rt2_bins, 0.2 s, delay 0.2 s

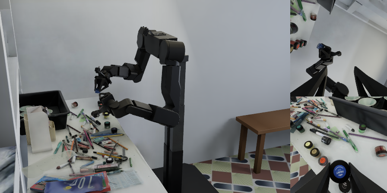R 472 -136 121, 57 61 -55, 68 -72 -11, 32. L 499 136 165, 27 -96 11, 38 21 90, 49. Base. Camera 837 1851 806, -30 -89 -34, -95 32 0

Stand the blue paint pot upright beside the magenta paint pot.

0 123 110 119 108 142 125 200 128 128 128 127 128 128 129 128 128 128
